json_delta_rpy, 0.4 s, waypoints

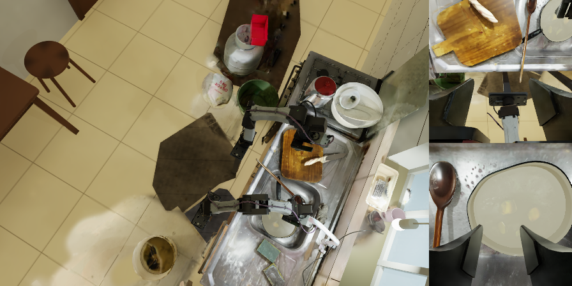R 431 -8 -5, 35 3 -93, 2 -100 -3, 59. L 270 271 355, 48 0 -88, 1 -100 0, 87. Camera 111 -330 1638, -16 28 -95, 87 49 0

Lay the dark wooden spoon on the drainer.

{"right": {"position": {"x": -34.8, "y": 51.9, "z": 43.2}, "rotation": {"roll": 3.0, "pitch": 6.8, "yaw": -7.2}, "grip": 0.45}, "left": {"position": {"x": -0.2, "y": -0.1, "z": 0.1}}}
